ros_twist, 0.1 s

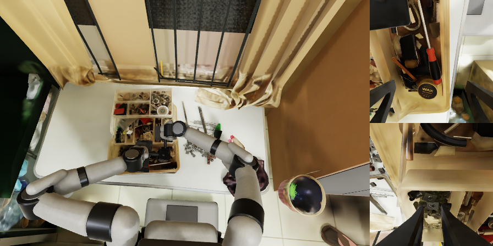R 456 99 138, 26 1 -96, -7 100 -1, 22. L 307 180 204, 1 0 -100, -100 0 -1, 89. Camera 63 1 1220, 39 1 -92, 6 -100 1

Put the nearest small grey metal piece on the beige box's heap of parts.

right_twist: {linear: {x: -0.003, y: -0.003, z: 0.088}, angular: {x: 0.00, y: 0.00, z: 0.00}}
right_gripper: {position: 0.028}
left_twist: {linear: {x: 0.000, y: 0.000, z: 0.000}, angular: {x: 0.00, y: 0.00, z: 0.00}}
left_gripper: {position: 0.089}
